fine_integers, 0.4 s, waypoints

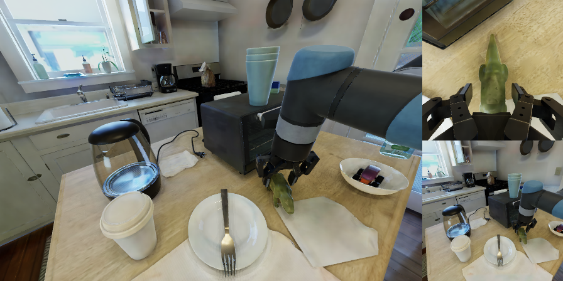R 523 89 55, 15 -12 -98, -63 -78 0, 56. Camera 379 412 351, 70 -54 -47, -63 -77 -7
52278,8912,5453,28933,-10235,2821,5598

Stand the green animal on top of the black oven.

52201,8802,4389,28928,-10226,2805,1579
